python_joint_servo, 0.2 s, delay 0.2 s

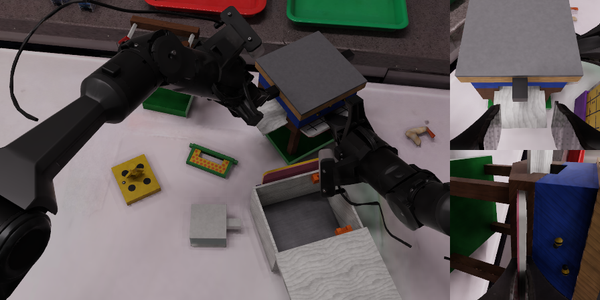R joints 15 108 -48 -24 -33 -77, 454 -118 121, 80 45 -40, 32 24 92, 5. L joints -24 109 -92 -36 40 49, 439 18 207, 43 -56 -71, -80 -60 0, 41. Camera 2 15 752, 51 6 -86, 11 -99 0
right.servo_j([0.264, 1.878, -0.843, -0.427, -0.569, -1.347])
right.gripper.move(0.005)
left.servo_j([-0.413, 1.897, -1.603, -0.622, 0.707, 0.861])
left.gripper.move(0.041)

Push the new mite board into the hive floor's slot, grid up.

right.servo_j([0.268, 1.895, -0.862, -0.436, -0.571, -1.341])
right.gripper.move(0.018)
left.gripper.move(0.040)
